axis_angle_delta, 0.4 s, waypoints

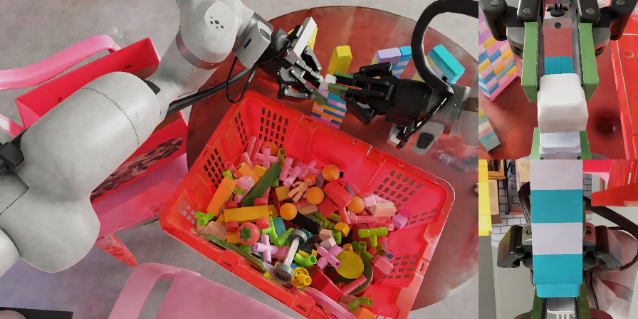R 532 -214 229, 38 90 -22, -92 38 -2, 23. L 541 -194 175, -33 -80 -49, -93 37 1, 24. Camera 102 -74 878, 37 6 -93, 6 -100 -4

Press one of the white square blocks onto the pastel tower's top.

right position: 0.4 0.4 -0.6; rotation: -0.89 -0.08 -0.46 0.1; gripper: 0.0
left position: 0.1 0.0 -0.5; rotation: 0.86 -0.49 0.16 0.3; gripper: 0.0
